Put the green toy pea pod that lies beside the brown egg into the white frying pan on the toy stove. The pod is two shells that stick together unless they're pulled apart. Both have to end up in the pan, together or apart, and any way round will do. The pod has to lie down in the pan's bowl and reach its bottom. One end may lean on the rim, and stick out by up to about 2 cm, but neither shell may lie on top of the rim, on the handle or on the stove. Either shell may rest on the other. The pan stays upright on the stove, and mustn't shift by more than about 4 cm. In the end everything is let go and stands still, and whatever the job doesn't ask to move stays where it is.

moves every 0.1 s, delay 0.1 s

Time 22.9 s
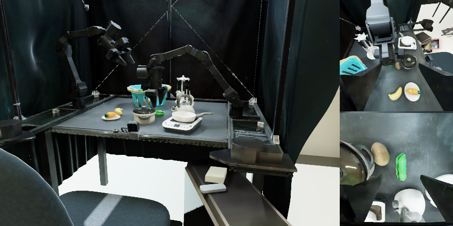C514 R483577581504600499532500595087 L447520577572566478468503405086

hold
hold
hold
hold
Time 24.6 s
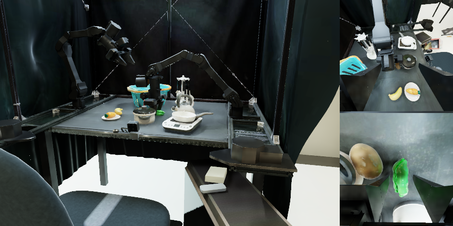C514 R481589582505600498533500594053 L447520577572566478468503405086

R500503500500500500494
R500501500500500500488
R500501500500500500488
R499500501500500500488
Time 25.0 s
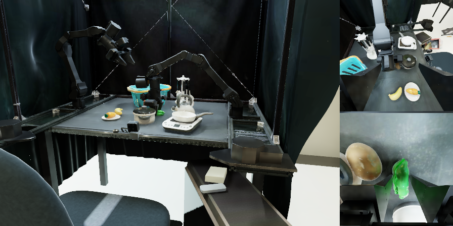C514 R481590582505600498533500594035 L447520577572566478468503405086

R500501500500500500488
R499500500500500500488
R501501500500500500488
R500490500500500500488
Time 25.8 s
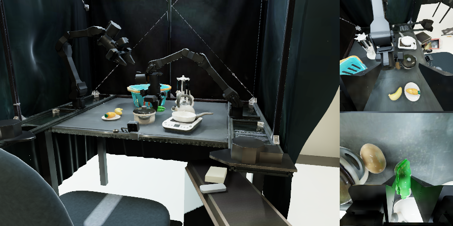C514 R482579580505600498532500595023 L447520577572566478468503405086

R512459480500500501494
R511472482500500500504
R508481486
R504492494
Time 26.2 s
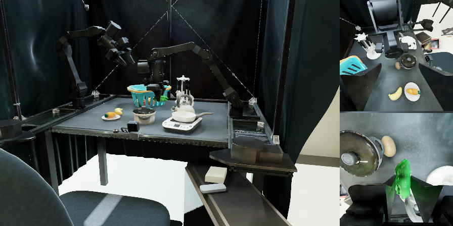C514 R486567574506600499532499595024 L447520577572566478468503405086

R501498498
hold
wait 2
R501499493
R507499474
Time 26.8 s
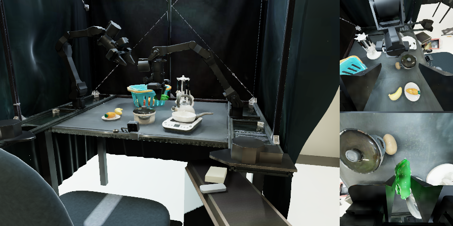C514 R487566573506600499532499595024 L447520577572566478468503405086

R517499452
R529501436500499500500
R539502431500498500500
R546504435
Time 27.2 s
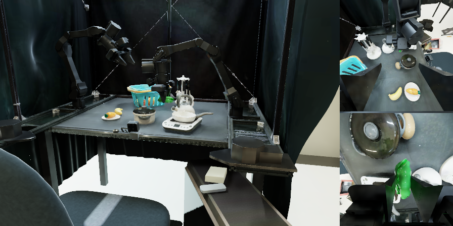C514 R496566554506600500531498595024 L447520577572566478468503405086

R548506446500498500500
R542507461
R528505478
R511502492
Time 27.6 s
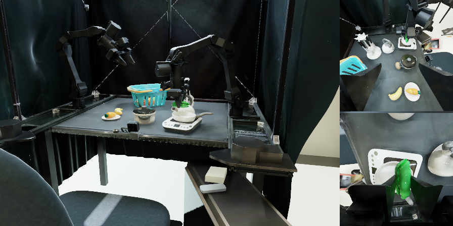C514 R513567535505600501529497596024 L447520577572566478468503405086

R502500499
hold
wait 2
R503503495
R504505491
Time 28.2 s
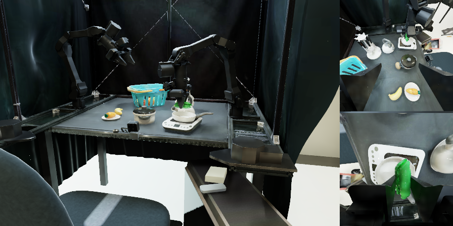C514 R515568534505600501529497596024 L447520577572566478468503405086

R505508490
R504509491
R504511494
R503512496
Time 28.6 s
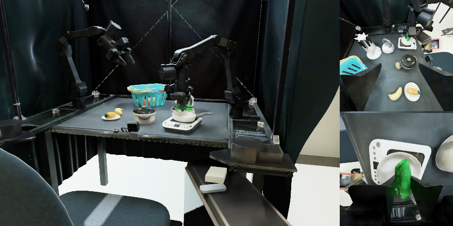C514 R517571530505600501529497596024 L447520577572566478468503405086

R501514498
R500514499
R500512500
R501510500
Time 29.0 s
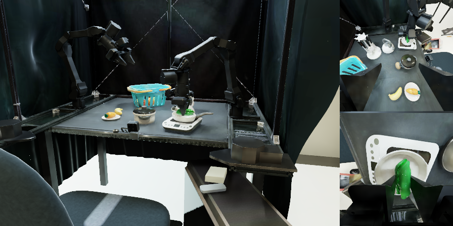C514 R518576530505600501529497596024 L447520577572566478468503405086

R500508500
R500507500
R500504501500500500522
R500502501500500500522
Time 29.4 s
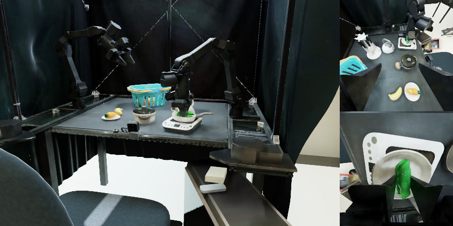C514 R518578530505600501529497596027 L447520577572566478468503405086

R500501500500500500514
hold
hold
hold
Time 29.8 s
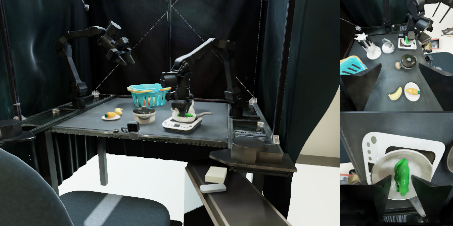C514 R518579530504600501529497596045 L447520577572566478468503405086

R500494500
R500487500
R499474500500500501540
R500466500500500500540
R499462499500500500528
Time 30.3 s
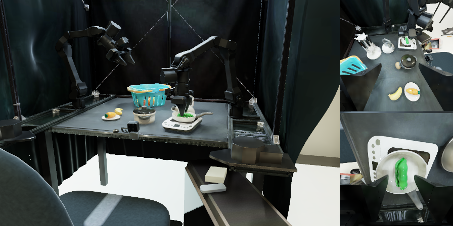C514 R517570530504600501529498596080 L447520577572566478468503405086

R500463500500500500506
R500472500
R500480500
R500491500
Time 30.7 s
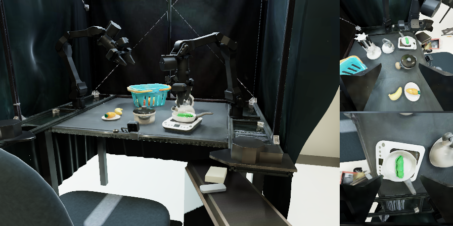C514 R517559530504600501529497596086 L447520577572566478468503405086

R500497500
hold
hold
hold
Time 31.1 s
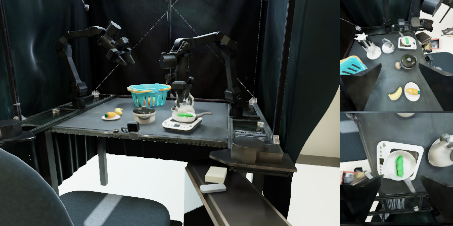C514 R517557530504600501529497596086 L447520577572566478468503405086

hold
hold
hold
hold
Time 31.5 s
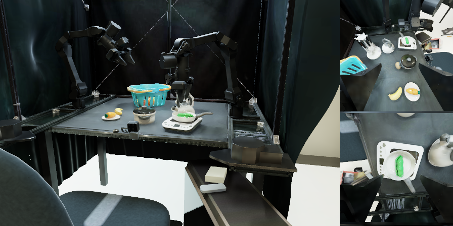C514 R517557530504600501529497596086 L447520577572566478468503405086

hold
hold
hold
hold
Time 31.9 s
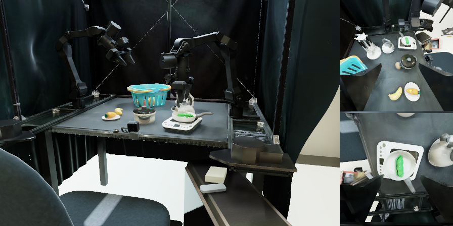C514 R517558530504600501529497596086 L447520577572566478468503405086

hold
hold
hold
hold
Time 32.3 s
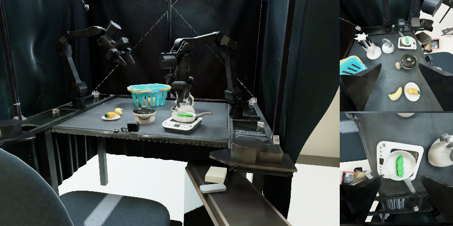C514 R517558530504600501529497596086 L447520577572566478468503405086

done
